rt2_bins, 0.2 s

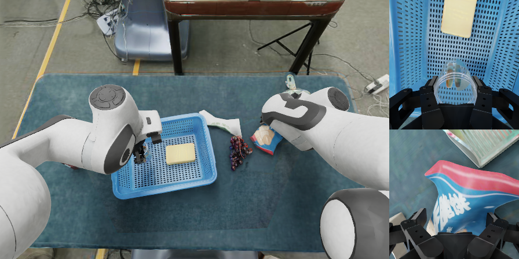R 614 -301 35, 17 22 -96, -47 -84 -28, 85. L 473 173 144, 0 3 -100, -95 -31 -1, 49. Camera 234 -24 853, 41 3 -91, 4 -100 -1

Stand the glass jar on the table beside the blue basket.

0 128 128 128 127 128 128 0 125 132 143 128 128 128 227
